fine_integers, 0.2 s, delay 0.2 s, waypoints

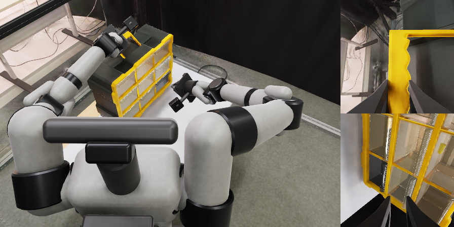R 537 -92 241, 56 61 -56, 19 56 81, 16. L 693 137 353, 81 -4 -58, -45 -67 -59, 20. Camera -200 -82 1004, 62 1 -78, 2 -100 0
53719,-9195,24145,6101,23608,11516,1589,69328,13682,35267,-23014,10438,-12098,2012

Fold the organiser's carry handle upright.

53686,-9177,24115,6177,23694,11530,1554,68144,11972,36868,-18667,10756,-11661,1501
